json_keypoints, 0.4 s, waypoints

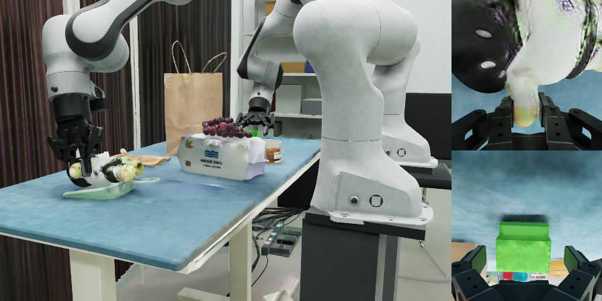R 470 -370 42, -15 77 -62, -98 -18 0, 85. L 532 423 67, -26 17 -95, -96 -17 23, 24. Camera -151 1079 279, 44 -88 -19, -89 -45 0
{"right": {"points": [487.5, -463.0, 115.9, 521.5, -360.4, 42.0, 418.6, -379.7, 42.0]}, "left": {"points": [562.8, 402.7, 181.7, 511.0, 419.1, 72.5, 553.1, 426.6, 62.5]}}

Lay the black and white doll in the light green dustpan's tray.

{"right": {"points": [487.3, -457.1, 110.9, 502.4, -358.4, 37.0, 438.8, -369.9, 36.9]}, "left": {"points": [564.4, 403.6, 172.5, 498.2, 417.5, 66.7, 569.1, 430.1, 49.8]}}
